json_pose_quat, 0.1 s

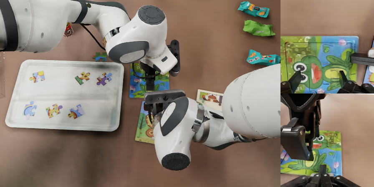R 393 -56 19, 78 9 -62, 11 -99 0, 0. L 462 -19 15, 0 0 -100, -100 -3 0, 75. Camera 8 -14 861, 42 3 -91, 4 -100 -1
{"right": {"position": [0.393, -0.056, 0.019], "rotation": [0.024, -0.900, -0.049, -0.433], "gripper": 0.000}, "left": {"position": [0.462, -0.019, 0.015], "rotation": [0.002, 0.716, -0.698, -0.001], "gripper": 0.075}}

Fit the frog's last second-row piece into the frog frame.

{"right": {"position": [0.389, -0.057, 0.001], "rotation": [0.021, -0.906, -0.051, -0.419]}, "left": {"position": [0.464, -0.013, 0.023], "rotation": [0.001, 0.716, -0.698, 0.000]}}
